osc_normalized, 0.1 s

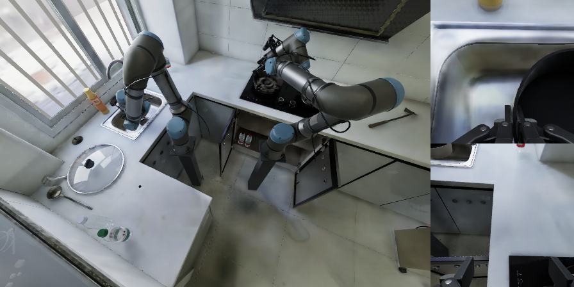R 418 -155 326, 28 61 -74, 94 -34 8, 87. L 209 762 45, 26 43 -86, 92 -38 9, 7. Camera -562 7 977, 52 7 -85, 8 -100 -3

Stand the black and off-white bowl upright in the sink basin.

[0.000, 0.000, 0.000, 0.000, 0.000, 0.000, -1.00, 0.012, -0.007, -0.134, 0.000, 0.000, 0.000, 1.00]
